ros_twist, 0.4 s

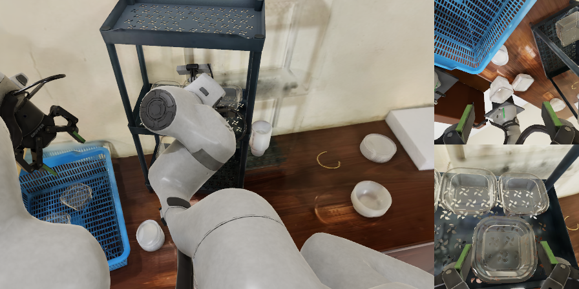R 478 -92 350, 64 -35 -69, -29 -94 20, 90. L 382 259 359, -11 -40 -91, 77 -61 17, 91. Camera -117 -2 925, 64 -12 -76, -18 -98 0

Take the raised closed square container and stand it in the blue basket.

right_twist: {linear: {x: 0.000, y: -0.002, z: -0.009}, angular: {x: 0.13, y: -0.03, z: 0.00}}
right_gripper: {position: 0.091}
left_twist: {linear: {x: 0.000, y: 0.000, z: 0.000}, angular: {x: 0.00, y: 0.00, z: 0.00}}
left_gripper: {position: 0.091}
